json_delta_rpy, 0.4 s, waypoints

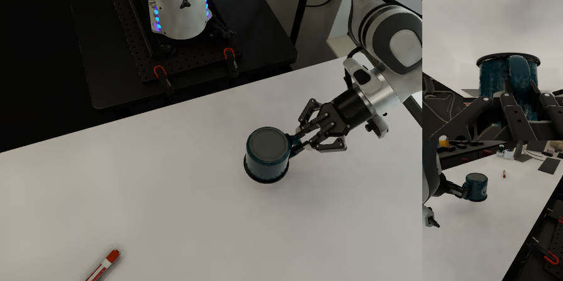R 521 103 124, 0 -81 -59, 100 0 0, 23. Camera 832 -216 825, -47 18 -86, 35 94 0

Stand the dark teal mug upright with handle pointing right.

{"arm": {"position": {"x": -27.9, "y": 52.6, "z": 33.1}, "rotation": {"roll": 22.3, "pitch": 0.3, "yaw": -0.1}, "grip": 0.00}}
